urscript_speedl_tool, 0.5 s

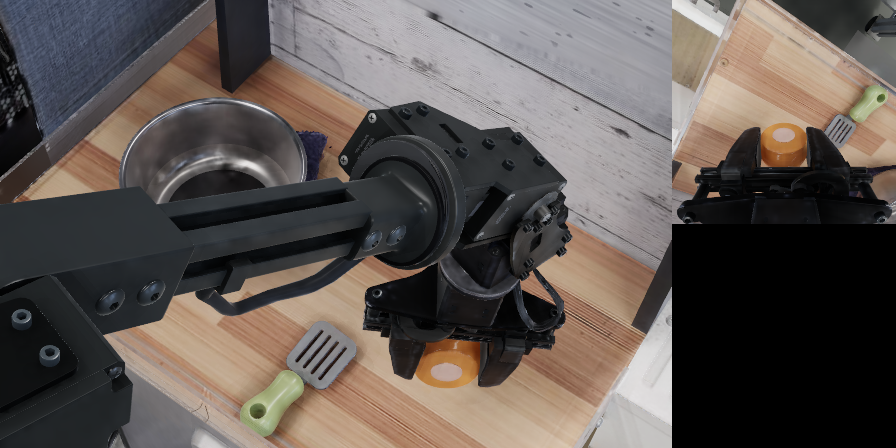R 61 532 270, -8 100 0, -99 -8 8, 34. Camera 606, 0 83 56, 100 0 0

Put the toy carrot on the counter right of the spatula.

speedl(in_tool([0.014, -0.026, 0.041, 0.00, 0.00, 0.00]), a=5)
rq_move(148)
